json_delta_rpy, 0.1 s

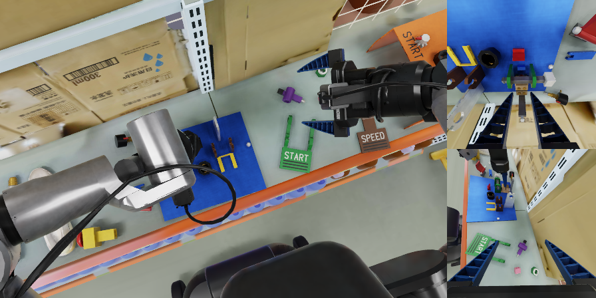R 377 -229 150, 38 58 -71, 92 -19 34, 101. L 391 69 58, 23 0 -97, 2 100 0, 35. Camera 205 11 846, 18 -6 -98, -33 -94 0

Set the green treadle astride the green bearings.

{"right": {"position": {"x": -4.4, "y": 7.8, "z": -5.8}, "rotation": {"roll": -3.8, "pitch": -0.6, "yaw": 5.8}}}
